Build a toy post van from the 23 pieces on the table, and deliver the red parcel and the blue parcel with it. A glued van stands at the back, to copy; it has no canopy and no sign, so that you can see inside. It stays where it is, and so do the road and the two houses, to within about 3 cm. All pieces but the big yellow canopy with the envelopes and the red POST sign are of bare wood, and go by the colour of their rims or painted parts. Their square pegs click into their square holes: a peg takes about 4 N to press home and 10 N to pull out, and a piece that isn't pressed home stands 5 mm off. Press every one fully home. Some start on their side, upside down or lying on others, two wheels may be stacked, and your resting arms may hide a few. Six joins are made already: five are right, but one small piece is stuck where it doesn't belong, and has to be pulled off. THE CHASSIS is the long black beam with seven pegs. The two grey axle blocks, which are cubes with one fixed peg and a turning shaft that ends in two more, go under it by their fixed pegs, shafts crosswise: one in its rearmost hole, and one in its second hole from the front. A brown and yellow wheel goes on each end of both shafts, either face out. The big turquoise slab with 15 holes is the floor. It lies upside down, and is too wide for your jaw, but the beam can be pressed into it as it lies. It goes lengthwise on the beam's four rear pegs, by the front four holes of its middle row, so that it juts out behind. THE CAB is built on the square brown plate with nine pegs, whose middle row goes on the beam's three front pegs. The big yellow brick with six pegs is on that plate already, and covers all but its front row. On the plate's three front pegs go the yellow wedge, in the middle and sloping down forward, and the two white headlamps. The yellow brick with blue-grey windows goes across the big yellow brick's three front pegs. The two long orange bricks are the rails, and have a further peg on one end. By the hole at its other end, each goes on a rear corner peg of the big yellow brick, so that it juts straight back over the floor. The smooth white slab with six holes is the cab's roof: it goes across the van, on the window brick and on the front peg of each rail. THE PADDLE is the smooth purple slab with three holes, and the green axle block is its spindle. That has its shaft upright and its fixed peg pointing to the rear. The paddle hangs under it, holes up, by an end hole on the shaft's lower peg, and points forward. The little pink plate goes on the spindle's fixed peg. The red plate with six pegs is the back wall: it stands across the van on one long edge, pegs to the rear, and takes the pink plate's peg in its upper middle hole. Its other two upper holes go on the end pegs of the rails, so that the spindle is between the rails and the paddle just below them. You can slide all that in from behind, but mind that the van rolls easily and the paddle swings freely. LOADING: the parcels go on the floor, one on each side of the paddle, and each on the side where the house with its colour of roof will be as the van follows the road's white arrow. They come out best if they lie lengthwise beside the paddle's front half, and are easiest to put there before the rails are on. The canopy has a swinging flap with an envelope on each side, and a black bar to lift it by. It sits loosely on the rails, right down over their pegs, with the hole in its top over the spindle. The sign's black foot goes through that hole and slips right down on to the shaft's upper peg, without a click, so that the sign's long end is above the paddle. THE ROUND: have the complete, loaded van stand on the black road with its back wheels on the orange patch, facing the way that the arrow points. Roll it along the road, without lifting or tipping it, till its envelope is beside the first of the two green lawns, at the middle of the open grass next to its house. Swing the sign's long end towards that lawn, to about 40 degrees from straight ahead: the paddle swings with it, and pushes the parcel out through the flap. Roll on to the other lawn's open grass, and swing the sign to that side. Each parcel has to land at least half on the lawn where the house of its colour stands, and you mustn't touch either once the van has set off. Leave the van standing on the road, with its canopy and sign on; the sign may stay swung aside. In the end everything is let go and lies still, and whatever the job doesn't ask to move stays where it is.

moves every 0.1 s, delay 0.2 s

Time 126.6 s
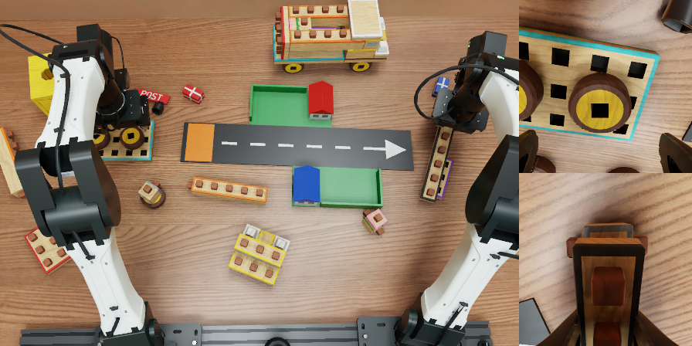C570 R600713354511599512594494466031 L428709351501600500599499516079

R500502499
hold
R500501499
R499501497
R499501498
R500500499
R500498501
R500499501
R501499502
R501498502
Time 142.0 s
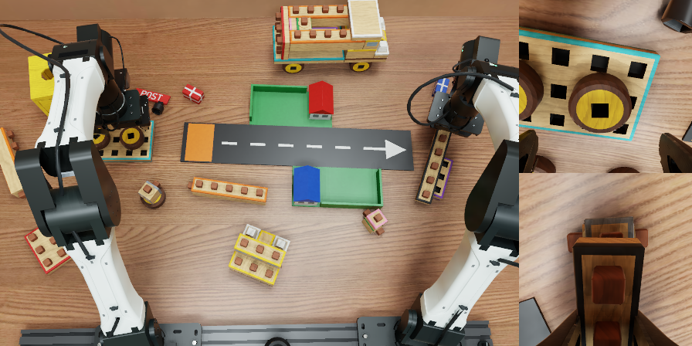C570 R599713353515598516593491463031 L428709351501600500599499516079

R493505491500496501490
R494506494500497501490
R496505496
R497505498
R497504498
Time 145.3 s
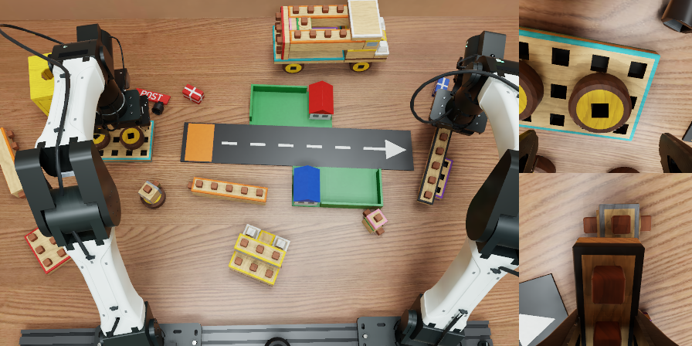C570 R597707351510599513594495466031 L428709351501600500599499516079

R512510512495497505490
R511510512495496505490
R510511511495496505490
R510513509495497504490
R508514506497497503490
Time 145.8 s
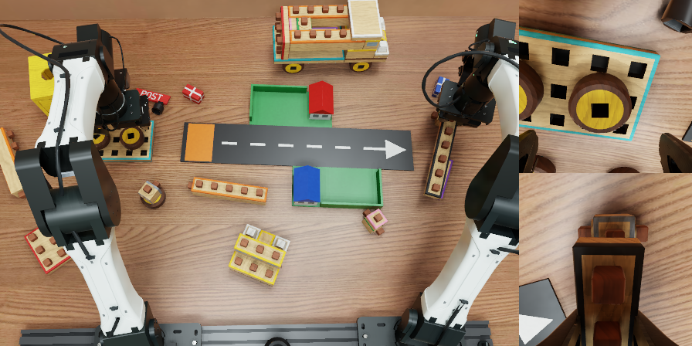C570 R600707355504600506594498467031 L428709351501600500599499516079

R507514505498498502490
R506513503498498502490
R506512502497498502490
R506512502498498501490
R506511503
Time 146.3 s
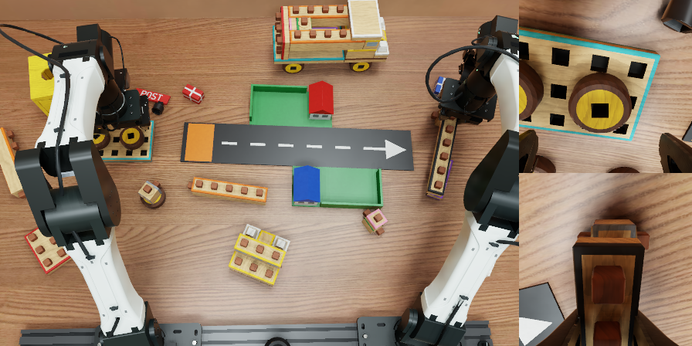C570 R600708355502600504595499468031 L428709351501600500599499516079

R506512501497498501490
R505510501498499501490
R503506501
hold
hold
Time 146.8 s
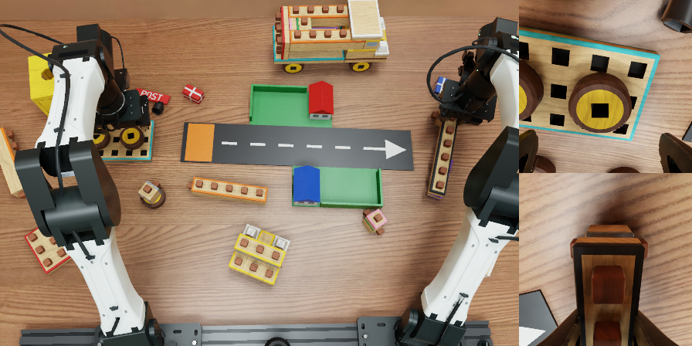C570 R602711356501600502595499469031 L428709351501600500599499516079

hold
R500501499
R500503497
R500504496
R500505496
R499504495
R499504495
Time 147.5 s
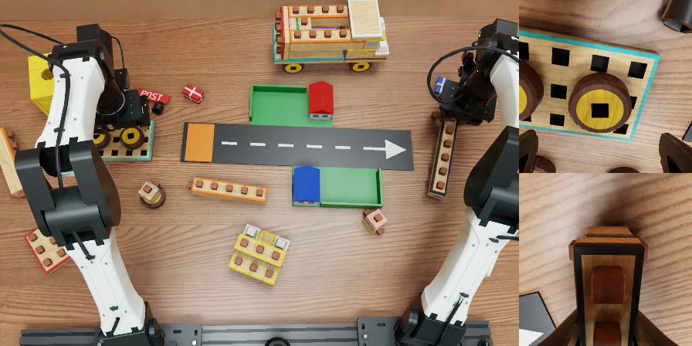C570 R602712356501600503595500470031 L428709351501600500599499516079

R499504495
R499504495
R500504495
R499504495
R499504495
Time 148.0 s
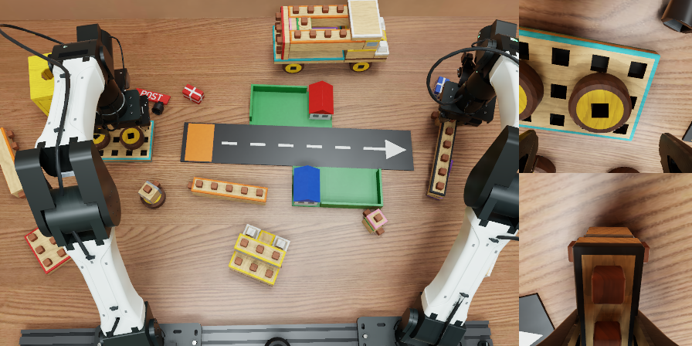C570 R602713356501600503595500470031 L428709351501600500599499516079

R499506495498500500490
R499507494
R499509493497500501490
R499509493
R499509493
R499509493
R499509493
R499509493
R499509493
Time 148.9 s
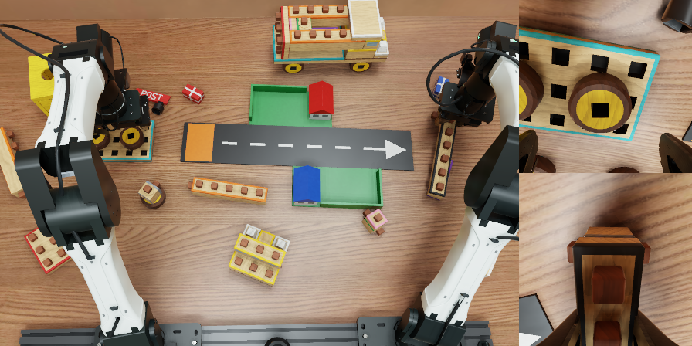C570 R602713356501600503595500470031 L428709351501600500599499516079

R499508494
R499507495
R499507495
R499507495
R499507495
R499507495
R499507495
R499507495
R499507495
R499507495
R501507493497501500490
R502507491496501499490
R503508489495501499490
R504507489495501499490
R505504492496501498490
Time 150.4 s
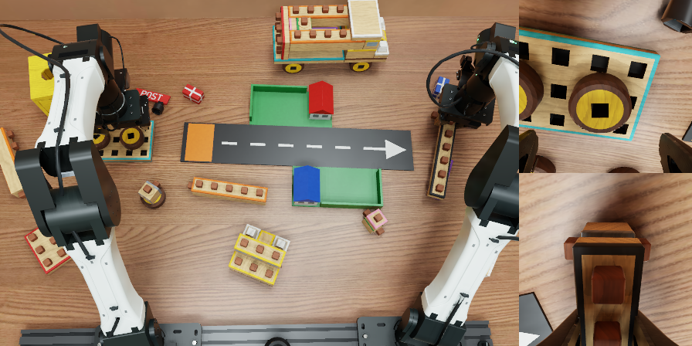C570 R601715354500600500595501470031 L428709351501600500599499516079

R507504491496502497490
R505504494497501498490
R504503497499501498490
R502503500500501499490
R500502501500501499490
R500501502500501500490
R500501502
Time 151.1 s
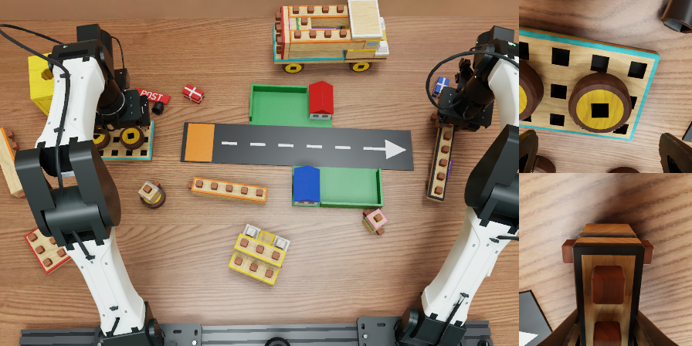C570 R601715354499600500595501470031 L428709351501600500599499516079

R500501502
R501501502
R501501501
R501501501
R501501501
R501501502
R501501501
R500501502
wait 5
R499509495498500500490
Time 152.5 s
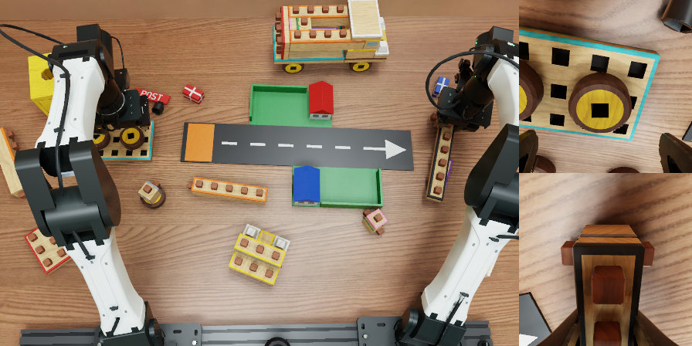C570 R601715354499600500595501469031 L428709351501600500599499516079

R497520489495500501490
R495528484492500502490
R494535479489500503490
R494535479489500503490
R494534479489500503490
R494534479489500503490
R496525484492500502490
R497517489495500501490
R499508494499500500490
R500500499501500499490
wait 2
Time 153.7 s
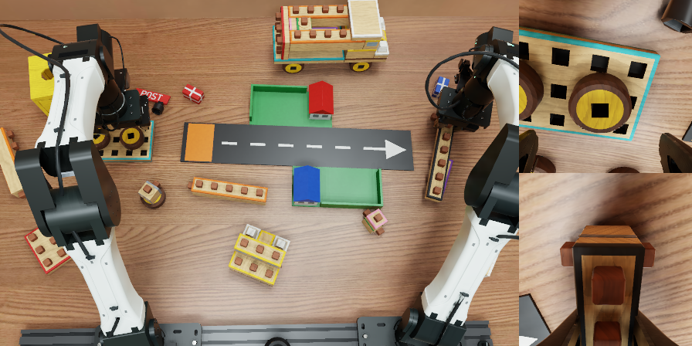C570 R601716354499600500595501469031 L428709351501600500599499516079

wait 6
R501501498
R501501498
R500501498
R500501498
R501501498
R501501498
R501494499 L500506501500499500494
R501486501 L500511501500499500494
R495478505503500503490 L501511500
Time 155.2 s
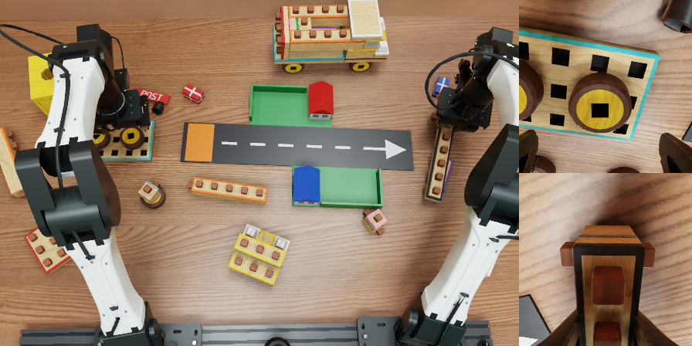C570 R601716354499600501595501469031 L428709351501600500599499516077

R489471512506500506490 L501510498
R478464516509500511490 L501508498
R468460517511499514490 L500508498
R464461516511499515490 L500508498
R457459515512498516490 L500507498
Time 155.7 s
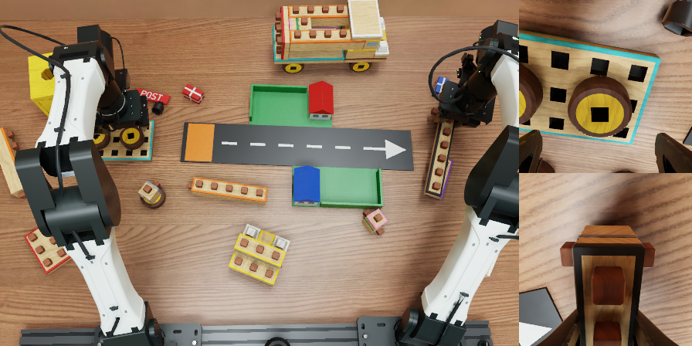C570 R599711356493600503594508467031 L428710351501600501599499516074

R452455514514498516490 L501506499
R450451513515499517490 L500505499
R447448508515499517490 L500504499
R445451505514499517490 L500502499
R444455501513499517490
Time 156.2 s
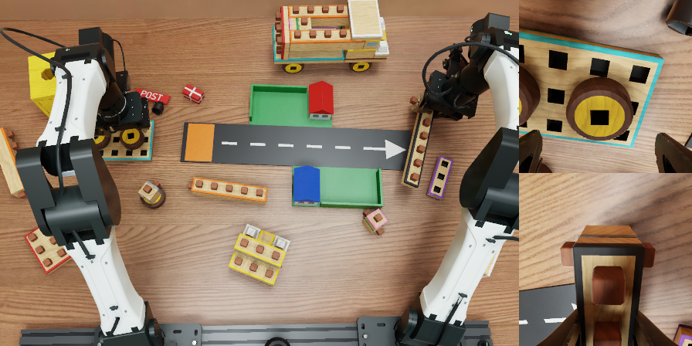C570 R584705360476596511591527468031 L428711351501600500599499517074

R443460499512499518490
R443461496512499518490
R443461494512499518490
R443462492511499517490
R442462490510498517490
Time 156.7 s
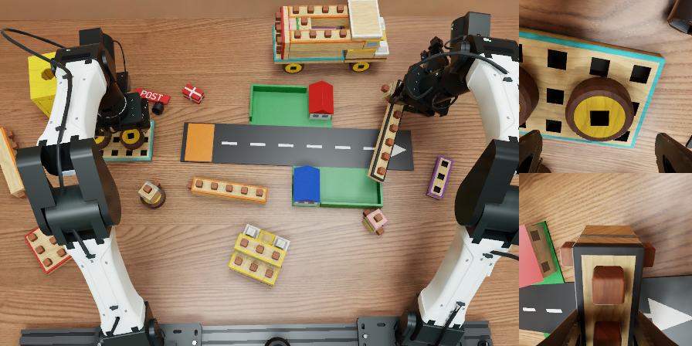C570 R566700361460589523585545472031 L428711351501600499599499517074

R443464489510498517490
R444466487509498517490
R445467485509499517490
R446468484508499517490
R446469482507498517490
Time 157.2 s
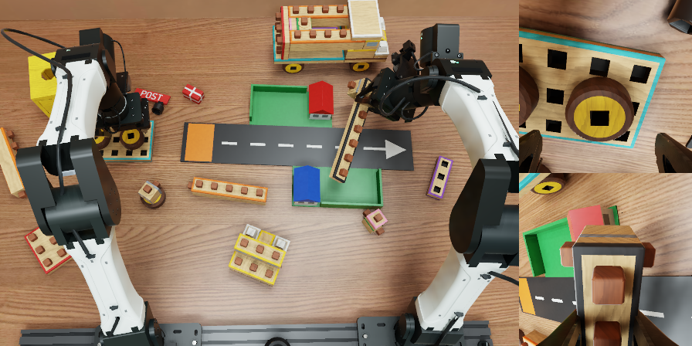C570 R547697360447578532576561478031 L428711350501600499599499517074

R447470481507498517490
R448472480507498517490
R448473478506498517490
R449473477505498516490
R450474477505498516490
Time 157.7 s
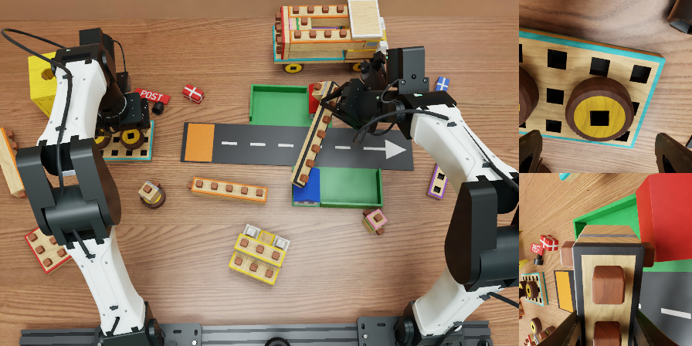C570 R526696356434563540564575486031 L428711350501600499599499517074

R452475477505498516490
R453477476505498516490
R454478475504498515490
R455479475504499514490
R456479476505500514490
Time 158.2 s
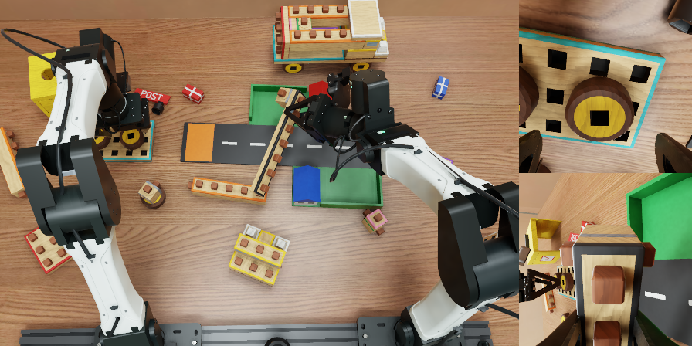C570 R509695350424549544551585493031 L428711350501600499599499517074

R458480478505500514490
R460484478504501513490
R461490478503501513490
R461498478502501512490
R462503477501501511490
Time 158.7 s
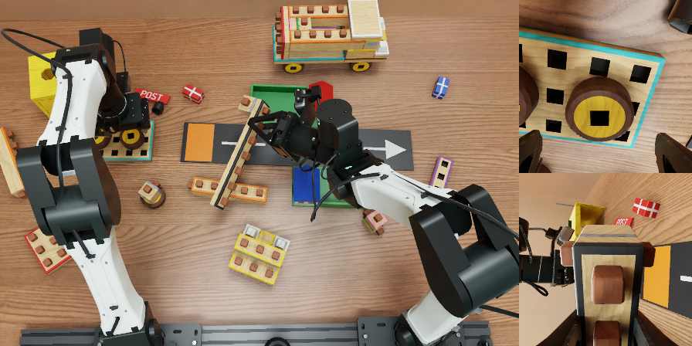C570 R490689342416528547534594505031 L428711350501600499599499517074

R463503478501502511490
R466500480502502510490
R477499486501502507490
R482498489501502506490
R484494490502502507490
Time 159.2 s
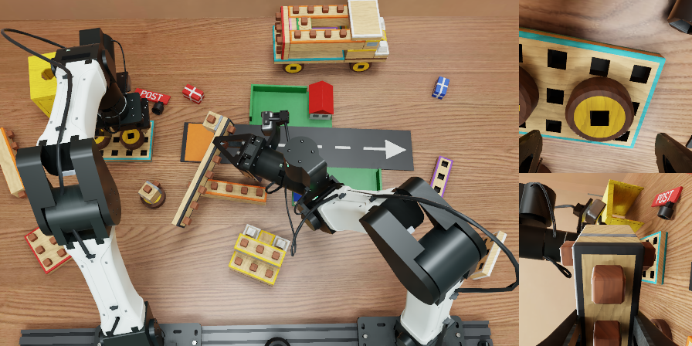C570 R475691333412513547519598510031 L428711350501600499599499517074

R483495488503501507490
R484496488502501505490
R487496490502501504490
R490493492502501504490
R490492493503501504490
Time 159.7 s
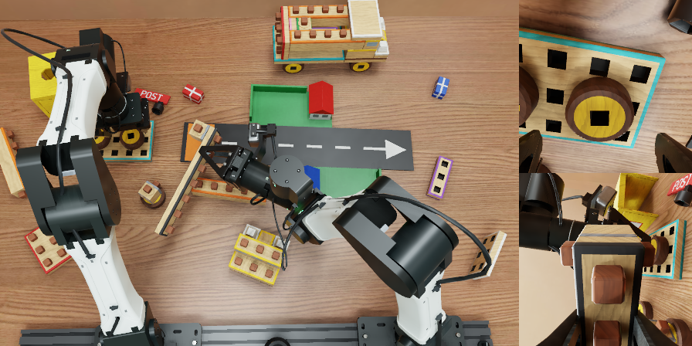C570 R469692330412506548513598512031 L428711350501600499599499517074

R490493494503500504490
R490493493503500504490
R490491493503500504490
R491489495503500503490
R493488497502500502490
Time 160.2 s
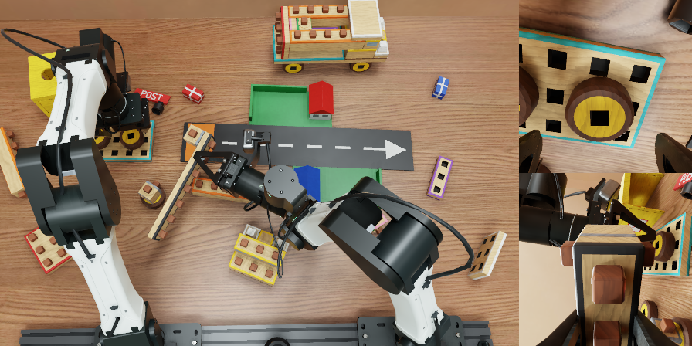C570 R467693328413502549510599513031 L428711350501600499599499517074

R495488498502500502490
R495487498503500502490
R494488498503499502490
R494488498503499502490
R495488498503499502490
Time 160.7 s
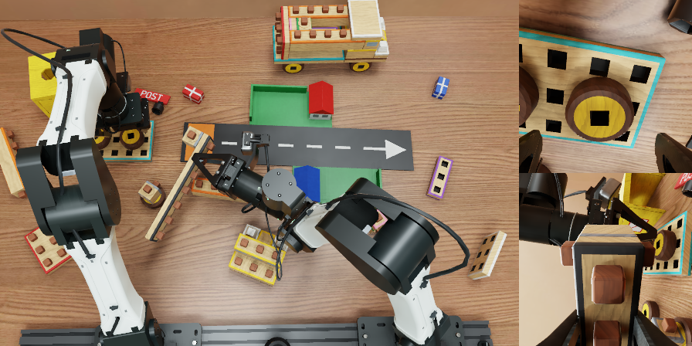C570 R466693328413502549509599513031 L428711350501600499599499517074

R496488499503499502490
R497489501502500502490
R498490501
R499492500
R500493500
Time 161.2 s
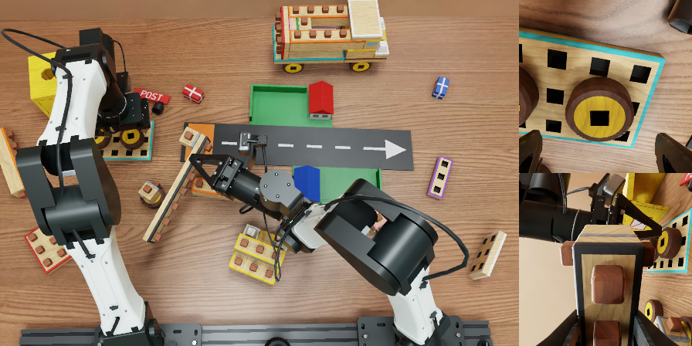C570 R465692327413501549508599514031 L428711350501600499599499517074

R500494500
R500494500
R500494500
R500494500
R500496500
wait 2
